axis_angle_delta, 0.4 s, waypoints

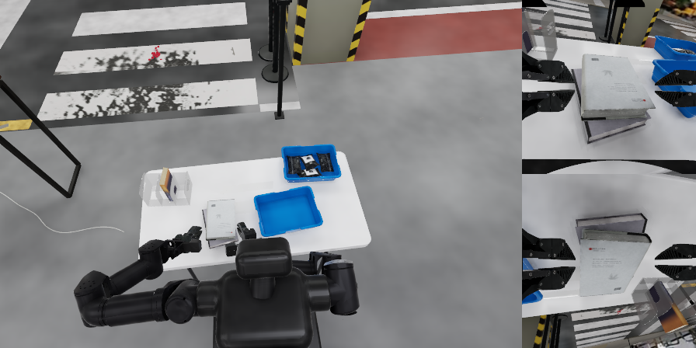R 407 95 98, 68 32 -66, 69 0 72, 12. L 405 302 98, 69 -31 -65, -69 -2 -72, 12. Camera -168 0 1443, 55 -2 -84, -6 -100 -2

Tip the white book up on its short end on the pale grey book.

right position: -0.5 0.3 -4.0; rotation: -0.23 -0.97 -0.02 3.2; gripper: 1.2
left position: -0.5 -0.1 -3.8; rotation: 0.30 -0.94 -0.17 3.3; gripper: 1.1
